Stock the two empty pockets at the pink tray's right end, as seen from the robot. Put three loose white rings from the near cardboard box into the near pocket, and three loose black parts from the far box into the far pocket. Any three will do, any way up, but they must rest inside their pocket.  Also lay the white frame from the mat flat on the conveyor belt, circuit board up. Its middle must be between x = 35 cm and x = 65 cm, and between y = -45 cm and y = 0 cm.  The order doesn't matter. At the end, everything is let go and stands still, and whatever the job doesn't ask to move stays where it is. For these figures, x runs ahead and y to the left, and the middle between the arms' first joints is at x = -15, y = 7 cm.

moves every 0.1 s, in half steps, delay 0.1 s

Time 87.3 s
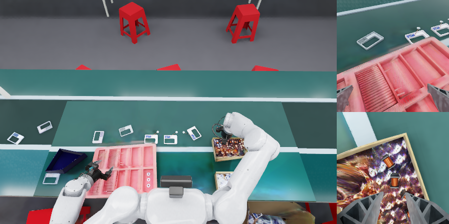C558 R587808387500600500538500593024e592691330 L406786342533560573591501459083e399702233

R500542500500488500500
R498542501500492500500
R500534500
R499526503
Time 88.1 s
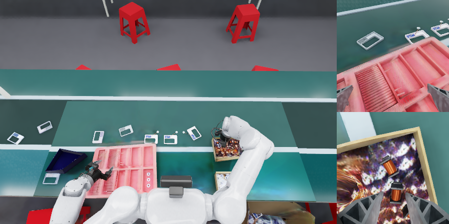C558 R588818386500600499532501595019e590698333 L406786342533560573591501459083e399702233

R497500503500500500492
R499498503500500500494
R499498503502500499494
R501500502502500499494
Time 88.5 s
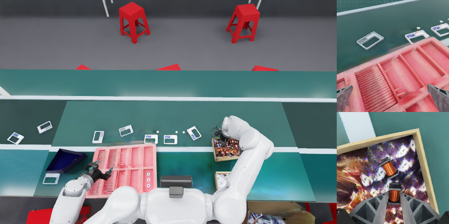C558 R587818387500600500531500595012e590697333 L406786342533560573591501459083e399702233

R500488500
R502474499
R500450500
R498432501
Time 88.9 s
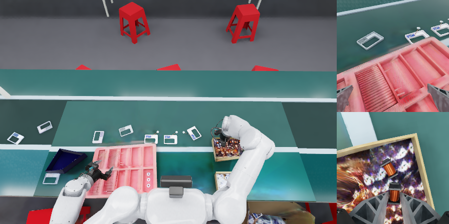C558 R587815387500600500531500595012e591695332 L406786342533560573591501459083e399702233

R479440505
R461458505
R470482500
R488492502e505500496
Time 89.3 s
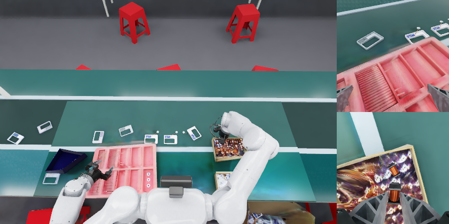C558 R583805387500600500532500595012e591688330 L406786342533560573591501459083e399702233

hold
hold
hold
hold
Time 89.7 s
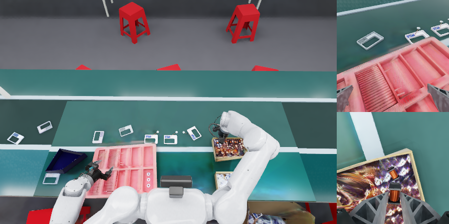C558 R582805387500600500531500595012e591688330 L406786342533560573591501459083e399702233

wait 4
R475500494503500508490
R450500489504500513490
R418498481505500520490
R397498478508500523490
R380498471507498521490
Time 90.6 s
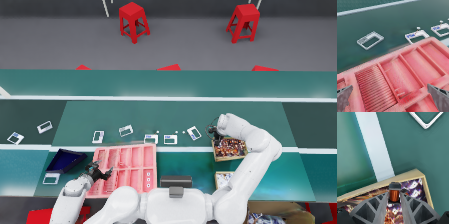C558 R570805384490599503532500595012e593688328 L406786342533560573591501459083e399702233

R371498468504498518490
R365496468501498510490
R366500465e476516523
R363500464e468520530
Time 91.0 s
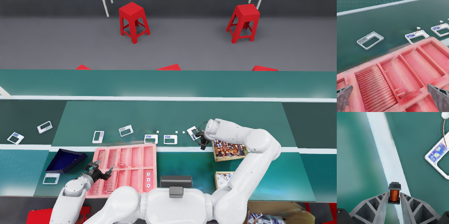C558 R545805379481598507533500594012e592688329 L406786342533560573591501459083e399702233

R360502461
R361502463
R363502462
R363502462
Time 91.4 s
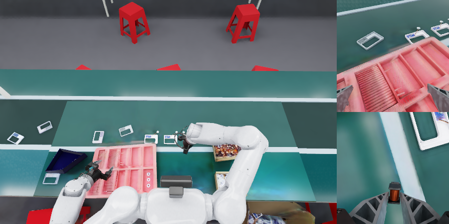C558 R518804373481598507533500594012e582692336 L406786342533560573591501459083e399702233

R360502461
R361504463
R361506463499496496490
R363516462496496487490e350516517
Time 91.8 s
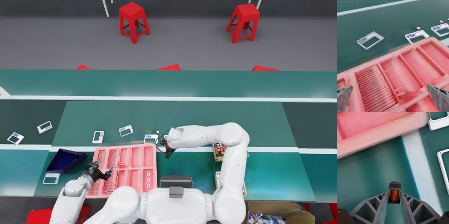C558 R491805366481598506533501594012e565697342 L406786342533560573591501459083e399702233

R361524465495496479490e321516501
R380544471496494476490
R396560472495494479490
R435572478496498487490
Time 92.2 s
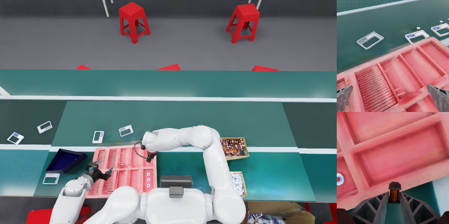C558 R468811360495600501532500595012e536703343 L406786342533560573591501459083e399702233

R463574483498498494490e433554476
R489560493e463536485
R496540499
R497520499500500500514
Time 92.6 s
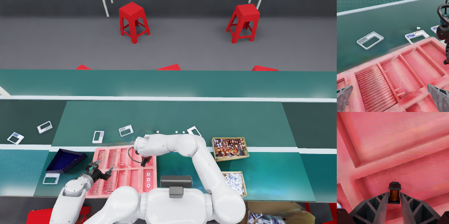C558 R461823358500600500531500595012e523713339 L406786342533560573591501459083e399702233

R498506501500500500513
R496500501500500500511
hold
hold
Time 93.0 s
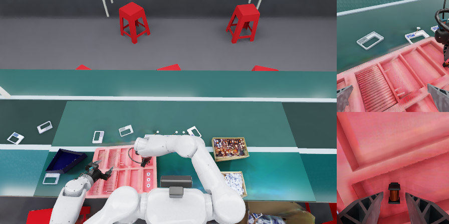C558 R461824358500600499531501595024e523714339 L406786342533560573591501459083e399702233

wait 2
R501478502
R501456502
R518428509504500505500
R534412514506498511500
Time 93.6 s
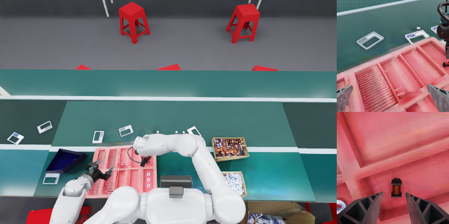C558 R462817357499600500531501595024e528708340 L406786342533560573591501459083e399702233

R577420529506492519500
R608438537508488525500
R634464539505488521500e640428503
R637482538504486518500e628446491
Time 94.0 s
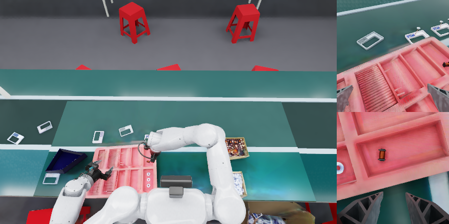C558 R479806362483599503521501598024e548694343 L406786342533560573591501459083e399702233

R642492539503484509500
R639494535499486504500
R635496537498486501500
R633496537500486500500
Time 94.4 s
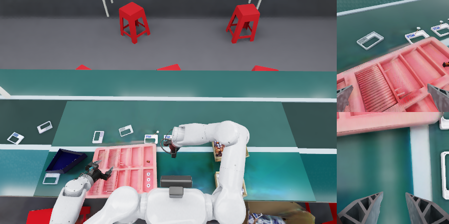C558 R503805368479598501508501600024e566688340 L406786342533560573591501459083e399702233

R634496539502486499500
R634496539502486499500e571496474
R634496539501486502500e569504472
R633498537501486502500
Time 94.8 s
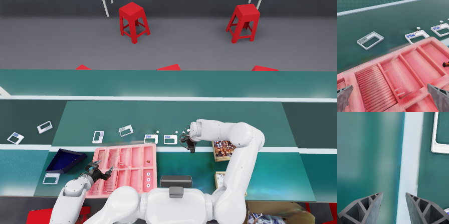C558 R529805374480598498494501600024e578685336 L406786342533560573591501459083e399702233

R636498539501486497500
R633498537503486495500
R629498537504486488500
R623500534504486482500
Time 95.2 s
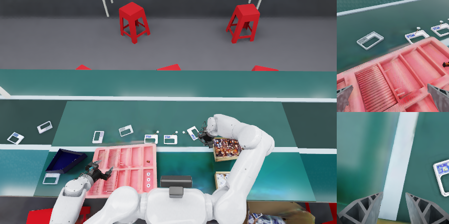C558 R556805381483598496482500598024e586687332 L406786342533560573591501459083e399702233

R601502529506490479500e513510496
R586506524506494479500e512512498
R558514514502498489500
R542518511501500491500
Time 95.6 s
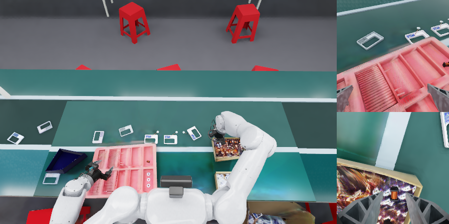C558 R576806386497600499475500597024e588688332 L406786342533560573591501459083e399702233

R522514503
R506504500
hold
hold
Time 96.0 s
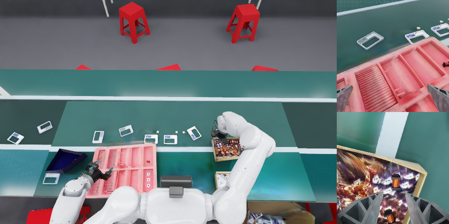C558 R580808387500600499475501597024e588691333 L406786342533560573591501459083e399702233

R499516503503502501500
R499532503503504501500
R499542498
R497542499
R496532499
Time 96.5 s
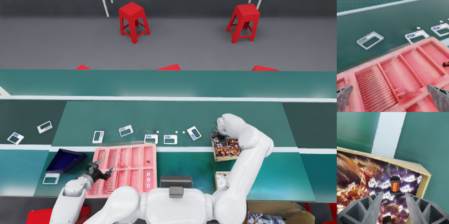C558 R580814387500600500477500597024e588693334 L406786342533560573591501459083e399702233

R496524499
R496514501
R496510501
R497504503500500500481
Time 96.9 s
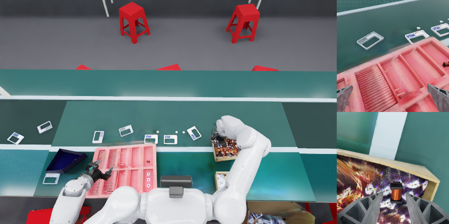C558 R580818387500600500477500597024e587697335 L406786342533560573591501459083e399702233

R495500504500500500481
R494498502500500500491
R496500501500502500494
R498500501501502502494
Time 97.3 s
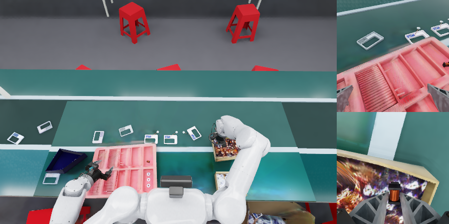C558 R580818387500600500477500597012e587697335 L406786342533560573591501459083e399702233

R497500499501500502494
R498486501
R498474501
R499450503
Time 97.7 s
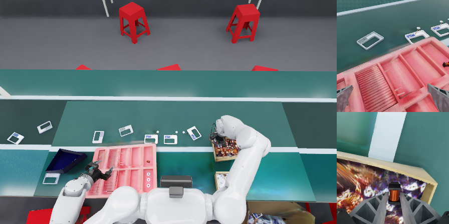C558 R579817387500600500477500597012e587696335 L406786342533560573591501459083e399702233

R500432500
R482440504
R463458504
R468482500
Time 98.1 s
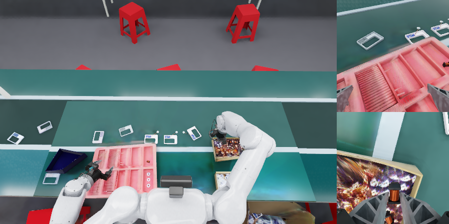C558 R577807387500600500477500597012e588689332 L406786342533560573591501459083e399702233

R485492501
hold
hold
hold
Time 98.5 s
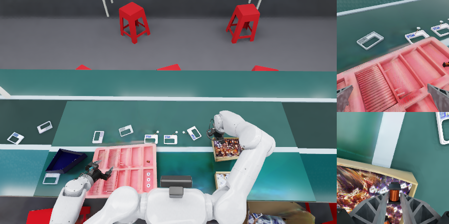C558 R574805388499600500477500597012e587687332 L406786342533560573591501459083e399702233

hold
R475500496497500505490
R451500491496500512490
R412502483494500521490
R389502478494500525490
R371502474494502521490
